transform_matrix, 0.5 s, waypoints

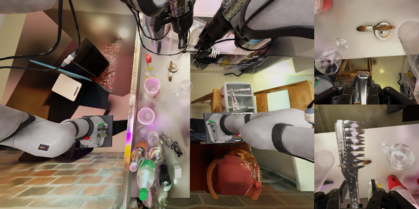R 371 -190 510, 2 17 -99, -99 16 0, 47. L 391 -133 511, -7 -37 -93, 99 -17 -1, 21. Camera 58 22 905, 13 -3 -99, -2 -100 3
right matrix: -0.159 -0.987 0.023 0.371 -0.973 0.161 0.165 -0.190 -0.167 0.004 -0.986 0.510; gripper: 0.047
left matrix: 0.150 0.986 -0.071 0.391 0.914 -0.165 -0.372 -0.133 -0.378 -0.010 -0.926 0.511; gripper: 0.021

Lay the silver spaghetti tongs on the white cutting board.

right matrix: -0.168 -0.985 0.031 0.374 -0.971 0.171 0.165 -0.193 -0.168 -0.003 -0.986 0.510; gripper: 0.046
left matrix: 0.157 0.985 -0.074 0.386 0.912 -0.173 -0.372 -0.136 -0.379 -0.009 -0.925 0.511; gripper: 0.000
